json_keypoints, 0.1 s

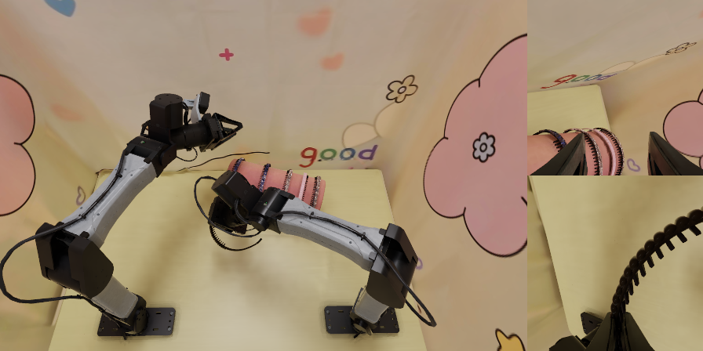R 219 97 198, 18 62 -76, -9 -76 -64, 6. L 417 41 337, 46 -83 -31, -23 -45 86, 41. Camera -98 -22 912, 54 -2 -84, -1 -100 2
{"right": {"points": [197.5, 22.0, 289.5, 220.4, 106.5, 206.4, 218.0, 86.5, 189.5]}, "left": {"points": [361.3, 140.6, 374.2, 409.5, 27.2, 362.7, 423.6, 54.8, 310.4]}}

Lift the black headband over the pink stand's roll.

{"right": {"points": [204.3, -1.9, 334.5, 232.8, 97.7, 273.3, 230.8, 86.3, 257.0]}, "left": {"points": [361.4, 140.8, 374.0, 409.3, 27.0, 363.1, 423.8, 55.0, 309.9]}}
